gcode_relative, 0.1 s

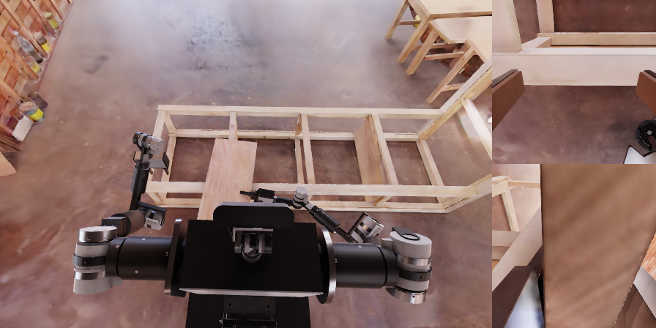R 408 46 324, 17 99 1, -6 0 100, 20. L 477 477 409, -4 0 -100, 1 -100 0, 74. Camera -108 8 1582, 48 2 -87, 3 -100 0

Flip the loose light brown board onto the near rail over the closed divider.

T1 G91 G1 X0.6 Y-0.2 Z-1.2 A0.0 B0.0 C0.0 S0.0
